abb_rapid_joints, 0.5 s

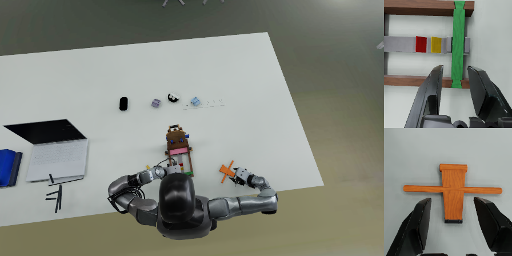R joints -10 -89 68 18 60 -51 37, 160 -270 34, 42 61 -67, 83 -56 1, 49. L joints -57 65 -53 -45 -55 65 -16, 178 48 54, 6 -50 -86, -100 -10 -1, 28. Camera 24 -35 1083, 38 -3 -93, -7 -100 0
T_ROB_R: MoveAbsJ [-9.8,-89.3,67.6,18.5,59.6,-51.2,36.8], vmax, fine, tool0;
T_ROB_R: g_MoveTo 49.0;
T_ROB_L: MoveAbsJ [-56.7,64.8,-52.8,-44.7,-55.1,64.5,-16.3], vmax, fine, tool0;
T_ROB_L: g_MoveTo 28.2;

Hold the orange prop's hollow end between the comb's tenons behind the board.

T_ROB_R: MoveAbsJ [-9.4,-89.1,67.9,19.5,60.1,-51.1,37.6], vmax, fine, tool0;
T_ROB_R: g_MoveTo 49.7;
T_ROB_L: MoveAbsJ [-56.7,65.3,-53.4,-44.5,-55.7,63.8,-16.0], vmax, fine, tool0;
T_ROB_L: g_MoveTo 29.4;
